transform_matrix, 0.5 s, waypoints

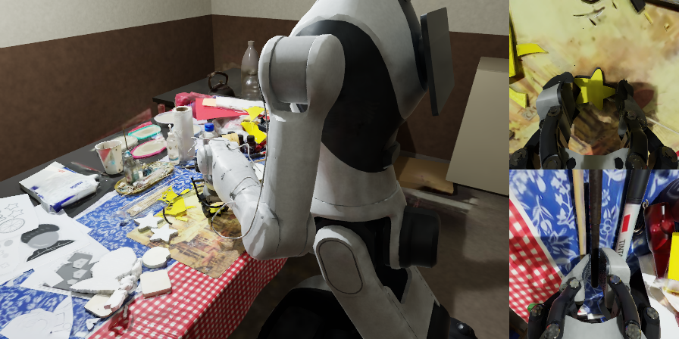R 345 -349 29, 8 25 -97, 95 -32 -1, 9. L 322 94 15, 31 -29 -90, -67 -74 0, 47. Camera -258 823 659, 46 -75 -48, -85 -52 0
right matrix: 0.310 0.948 0.076 0.345 0.915 -0.320 0.247 -0.349 0.258 -0.007 -0.966 0.029; gripper: 0.009
left matrix: 0.668 -0.675 0.314 0.322 -0.608 -0.738 -0.292 0.094 0.429 0.005 -0.903 0.015; gripper: 0.047

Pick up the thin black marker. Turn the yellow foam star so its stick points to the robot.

right matrix: 0.309 0.948 0.083 0.344 0.915 -0.320 0.245 -0.342 0.259 0.000 -0.966 0.078; gripper: 0.000
left matrix: 0.441 -0.873 0.209 0.323 -0.790 -0.488 -0.371 0.096 0.425 -0.001 -0.905 0.015; gripper: 0.037
